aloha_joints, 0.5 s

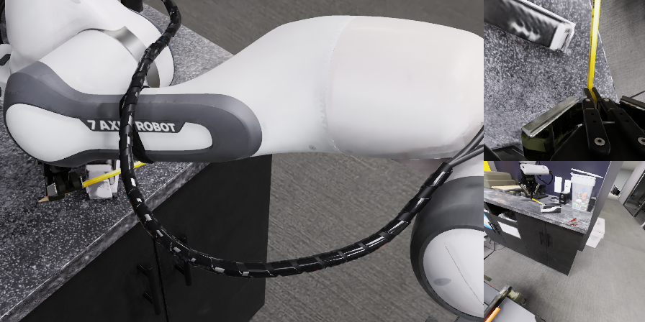R joints 0 57 18 -54 -9 118 -58, 809 156 93, 12 13 -98, -94 33 -7, 6. Camera 242 389 800, 45 -47 -76, -72 -69 0
[-0.006, 0.992, 0.309, -0.936, -0.162, 2.052, -1.019, 0.07]

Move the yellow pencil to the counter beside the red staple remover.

[-0.011, 0.966, 0.313, -0.953, -0.152, 2.032, -1.006, 0.00]
